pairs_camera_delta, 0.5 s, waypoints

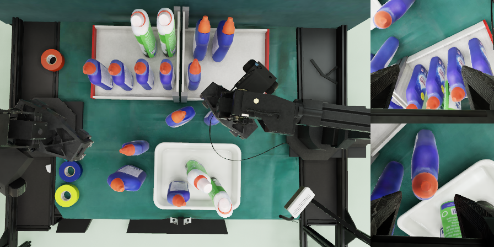R 103 -26 651, 0 4 100, 70 71 -3, 57. L -247 14 531, 10 4 99, -83 -54 10, 67. Camera 854, 2 -3 -100

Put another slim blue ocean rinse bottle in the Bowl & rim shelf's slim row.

R: position x=+0 y=-1 z=+59 rotation rx=+0.0 ry=+0.7 rz=-0.2 grip=-42 | L: position x=+114 y=+50 z=+9 rotation rx=-5.4 ry=-6.3 rz=-34.8 grip=+1
